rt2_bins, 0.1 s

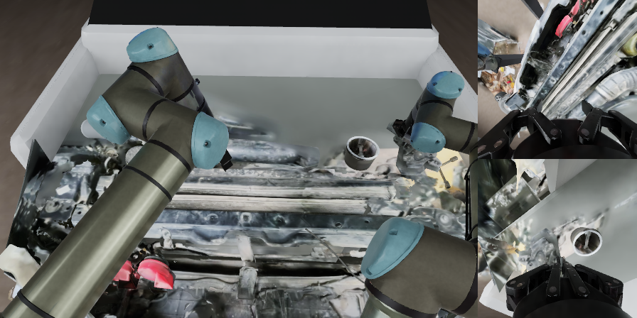R 842 -532 186, 30 -13 -95, 55 83 6, 5. L 584 58 381, 6 -32 -94, 82 56 -14, 87. Camera 79 -9 953, 66 2 -75, 4 -100 0

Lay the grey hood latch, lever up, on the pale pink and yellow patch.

0 130 126 122 128 127 125 255 128 128 128 128 128 128 1
